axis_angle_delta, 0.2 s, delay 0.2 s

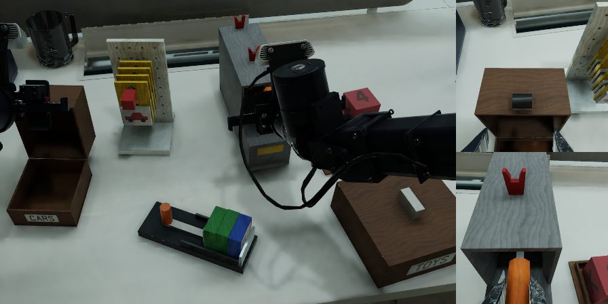R 494 -92 131, 90 7 -43, 7 -100 -1, 15. L 481 258 183, 80 -15 -58, -18 -98 1, 45. Camera -37 54 602, 67 -10 -73, -14 -99 0

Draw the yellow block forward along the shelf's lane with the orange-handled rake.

right position: 0.0 0.3 0.1; rotation: -0.27 0.01 0.96 1.1; gripper: 0.0
left position: 0.0 0.0 0.0; rotation: 0.25 -0.78 0.57 0.1
